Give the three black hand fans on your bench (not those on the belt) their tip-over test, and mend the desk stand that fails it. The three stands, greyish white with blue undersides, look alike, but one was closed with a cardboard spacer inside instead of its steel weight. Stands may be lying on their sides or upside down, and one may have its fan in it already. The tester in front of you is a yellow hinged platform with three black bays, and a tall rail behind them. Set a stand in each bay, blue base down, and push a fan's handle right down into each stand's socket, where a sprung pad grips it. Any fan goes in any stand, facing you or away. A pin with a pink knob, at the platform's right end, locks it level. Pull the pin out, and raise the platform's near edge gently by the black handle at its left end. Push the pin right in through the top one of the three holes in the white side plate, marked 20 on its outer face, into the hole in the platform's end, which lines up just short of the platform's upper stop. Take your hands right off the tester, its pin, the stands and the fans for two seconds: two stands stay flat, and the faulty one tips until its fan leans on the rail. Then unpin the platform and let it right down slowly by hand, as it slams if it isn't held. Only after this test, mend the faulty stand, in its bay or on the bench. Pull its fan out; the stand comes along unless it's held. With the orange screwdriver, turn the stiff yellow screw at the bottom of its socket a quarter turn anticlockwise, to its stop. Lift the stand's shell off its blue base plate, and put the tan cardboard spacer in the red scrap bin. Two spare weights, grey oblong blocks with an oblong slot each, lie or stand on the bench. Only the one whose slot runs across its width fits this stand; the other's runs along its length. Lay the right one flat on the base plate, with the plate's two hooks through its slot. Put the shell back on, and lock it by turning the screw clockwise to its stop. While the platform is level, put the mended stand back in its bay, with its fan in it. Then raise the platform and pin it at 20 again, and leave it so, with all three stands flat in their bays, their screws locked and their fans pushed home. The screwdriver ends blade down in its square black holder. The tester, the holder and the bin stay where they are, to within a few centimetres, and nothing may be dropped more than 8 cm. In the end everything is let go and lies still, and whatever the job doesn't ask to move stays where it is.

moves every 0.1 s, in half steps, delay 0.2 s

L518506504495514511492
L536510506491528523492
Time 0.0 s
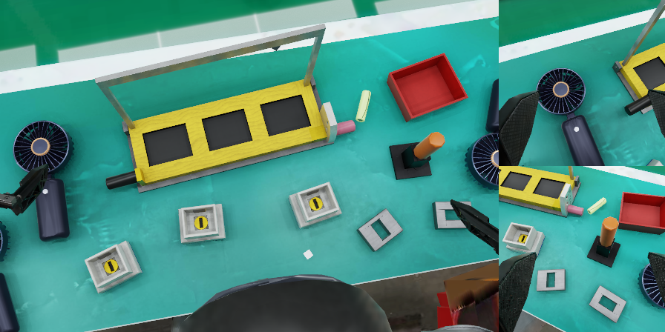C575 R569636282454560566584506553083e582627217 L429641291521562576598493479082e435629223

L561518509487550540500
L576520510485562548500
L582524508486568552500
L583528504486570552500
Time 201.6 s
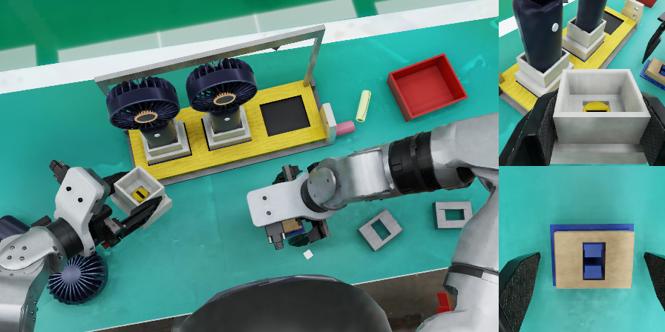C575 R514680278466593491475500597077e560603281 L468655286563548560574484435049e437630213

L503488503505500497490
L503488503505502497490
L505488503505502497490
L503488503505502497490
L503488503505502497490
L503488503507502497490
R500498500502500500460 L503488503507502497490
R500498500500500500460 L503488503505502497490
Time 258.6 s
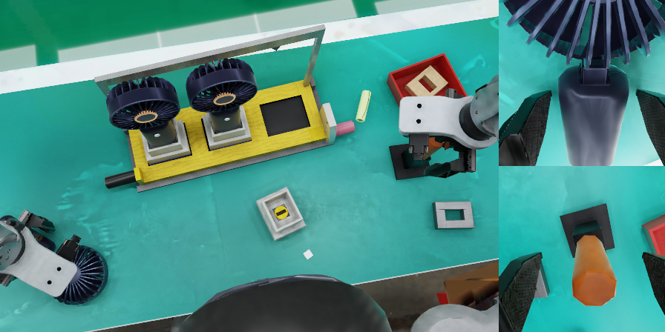C575 R565663300483598502513500599075e583597260 L422682265490599504449498414064e431620224

R438486493497474540500 L506488518507504497500
R391508476493460560500 L504488517509504498500
R362506466493456570500 L506488518509504498500
R346508454492456574500 L506488520509506496500
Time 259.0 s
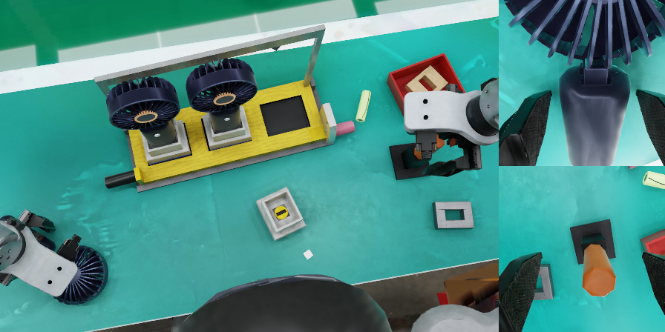C575 R560659299470595498505504600075e583596260 L422682265490599504449498414064e431620224

R350510449494460574500 L506488520507506495500
R364512448495468569500e484580517 L504488517507506497500
R370514447498470567500e477592513 L506490518507504497500
R399510468503478554500 L506490518509504498500
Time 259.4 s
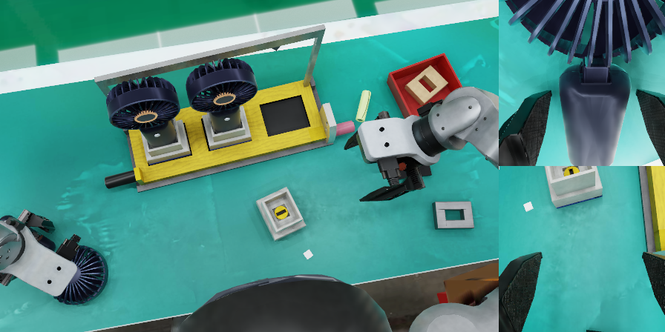C575 R535664289436574478477509597075e581605264 L421682266490599504449499414064e431620224

R429508480507482541500 L506490518507504497500
R465506492505490522500 L506488518507506495500
R486500497504494509500 L506488518507506495500
R498494502 L506488518509504498500
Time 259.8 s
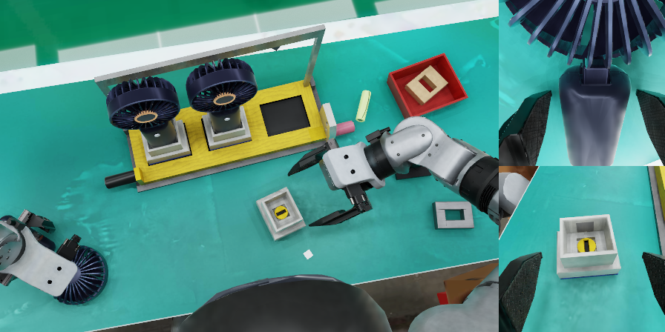C575 R519667282420551469464502593075e577619265 L421682266490599504449499414064e431620224

R498494500 L506488518509504498500
R498494500 L506488518509506498500
R498494500 L506488518507506497500
R498494500 L506488518507506497500
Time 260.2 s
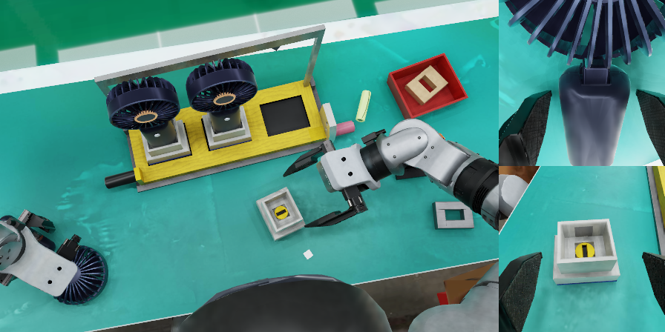C575 R518668282419550469464500593075e576620265 L421682265490599504449498414064e431620223

R498494500 L506488518507504497500
R498494500 L506488518509504498500
R498494500 L504488517509504498500
R498494500 L506488518507506497500
R498494502 L504488517507506497500
R498496502 L504488517507506497500
L504488517507504497500
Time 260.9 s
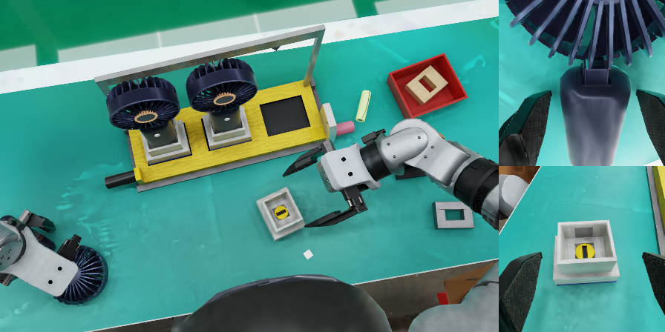C575 R518667282419550469463499593075e576620265 L422682266490599504449499414064e431620223

L504488517507504497500
L504488517509504498500
L504488517509504496500
L506488518509506496500
L506488518507506497500
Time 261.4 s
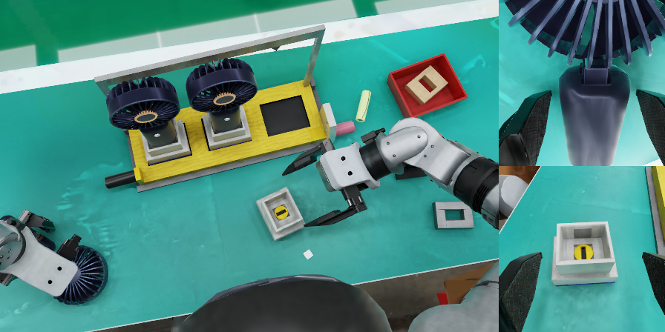C575 R517667282419550469463499593075e576620265 L421682265490599504449498414064e431620224

L504488517507504497500
L504488517507504497500
R488514491500494500500 L504488517507504497500
R477528483500490500500 L504488517507504497500
R468540479500492500500 L504488519509504498500
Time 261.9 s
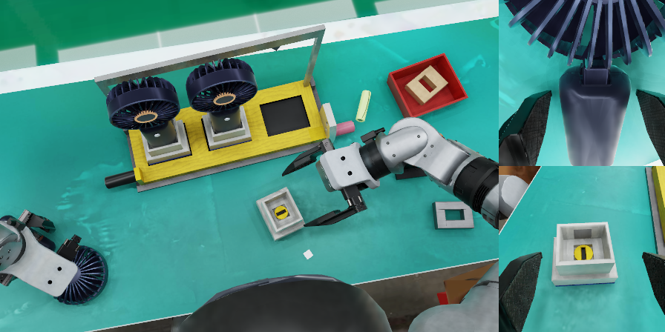C575 R517667282419550468463499593075e576620266 L422682265490599504449499414064e431620223

R470544479 L506488520509504498500
R475536484 L506488518509506498500
R484528488 L506488518507506497500
R493518492 L506488518507506495500
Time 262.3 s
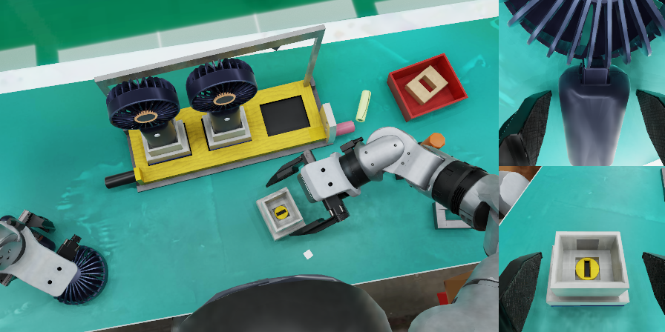C575 R512672279421549464458498591075e572624267 L421682265490599504449498414064e431620223

R497512493 L504488517507504497500
R499508494 L504490517507504497500
R501506494 L504488517509504498500
R499506494 L506488518507506495500
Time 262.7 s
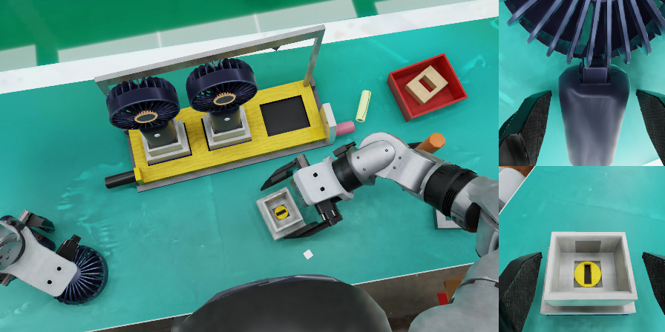C575 R510675278421550465458498591075e571626267 L421682265490599504449498414064e431620224

R499506494 L506488518507506495500
R499506494 L506488518507504497500
R499504494 L506490518509504498500
R499504494 L508488518509504498500
R501504496 L508488518509506496500
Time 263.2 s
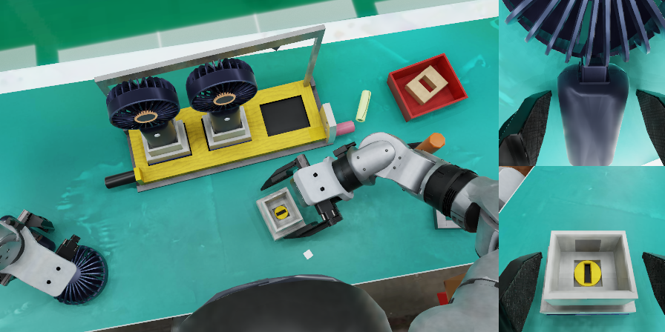C575 R510675278421550465459498591075e571626267 L421682265490599504449498414064e430620224

R501504496 L506488518507506495500
R501504496 L506488518507506497500
R499502496 L504488517507504497500
R499502496 L506488518509504498500
